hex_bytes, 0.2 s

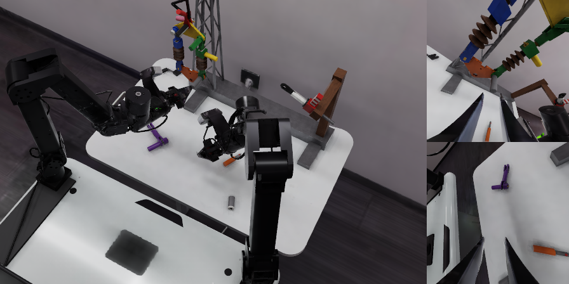R -17 1126 751, -66 74 15, 63 43 64, 33. L -74 1021 889, 67 17 72, 59 -71 -38, 28. Camera 1233, 0 82 57, 100 0 0

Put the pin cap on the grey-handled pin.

73C7BC81A80175C6479D07FE7FC7FE8067FB80DAEA
